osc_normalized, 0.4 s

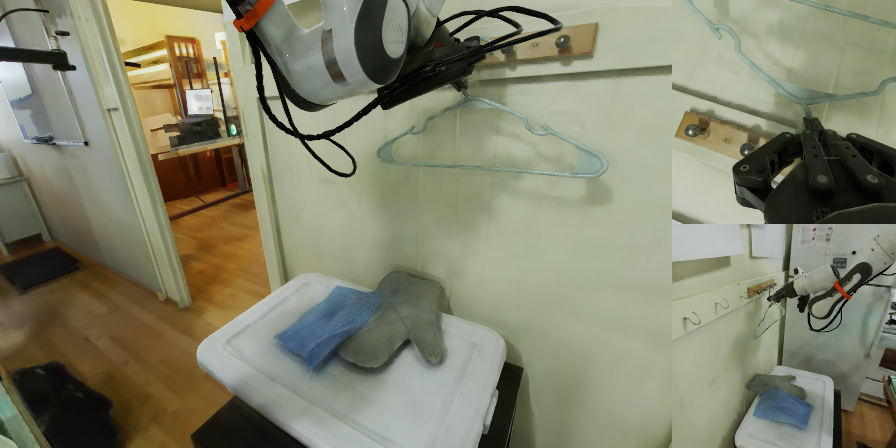R 746 -232 184, 87 -21 -46, 7 95 -31, 7. Camera 83 -418 188, 74 55 -37, 57 -82 -7

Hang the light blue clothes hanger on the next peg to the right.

[0.009, -0.199, 0.001, 0.000, 0.000, 0.000, 1.00]
